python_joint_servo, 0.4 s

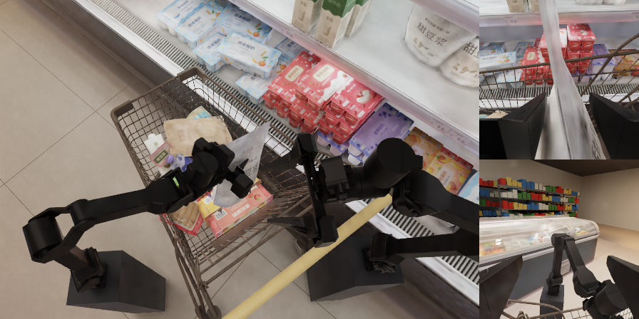R joints 72 63 82 -18 -22 -3, 43 -60 670, -7 100 2, 100 7 5, 85. L joints -64 95 62 9 -16 -6, 263 -21 374, 64 -66 -40, -73 -69 -3, 38. Camera -151 3 1206, 44 -3 -90, -6 -100 0
right.servo_j([1.252, 1.094, 1.430, -0.320, -0.390, -0.048])
right.gripper.move(0.085)
left.servo_j([-1.113, 1.662, 1.077, 0.161, -0.284, -0.096])
left.gripper.move(0.038)

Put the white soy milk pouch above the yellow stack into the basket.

right.gripper.move(0.086)
left.servo_j([-1.037, 1.859, 1.066, 0.263, -0.334, -0.132])
left.gripper.move(0.000)
